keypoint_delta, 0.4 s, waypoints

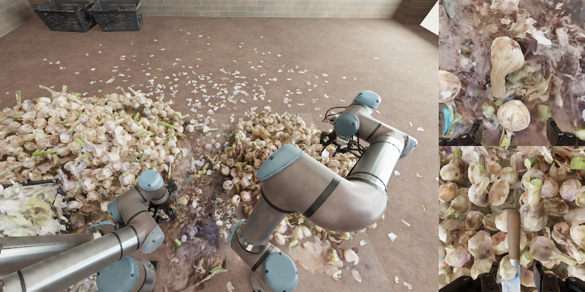R 533 727 554, 0 100 -1, -83 0 56, 45. L -234 906 329, 0 100 0, 65 0 -76, 80. Camera 964, 1 78 63, 100 -1 0

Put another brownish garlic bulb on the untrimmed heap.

R500500500496500502504500497 L502545500494500503501499497
